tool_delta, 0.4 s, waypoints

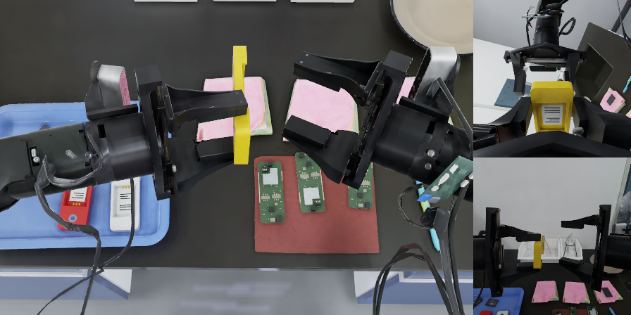R 59 430 233, -88 8 46, 5 -96 26, 71. L -10 434 207, 96 12 26, -5 96 -28, 48. Camera 854, -1 93 38, 100 1 0

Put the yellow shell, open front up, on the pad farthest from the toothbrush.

R500500500501500499501 L506488502504502498457
